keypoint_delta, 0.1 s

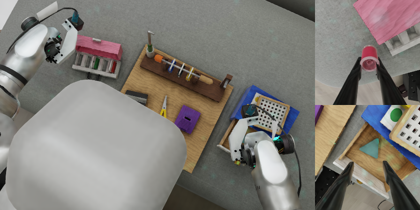R 204 921 67, -4 96 26, 98 -1 17, 40. L -244 975 292, 7 100 6, 67 -1 -74, 20. Camera 1007, 0 99 16, 100 0 0

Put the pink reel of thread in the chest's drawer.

R500500500496500499504500501 L500500500486501515513500485
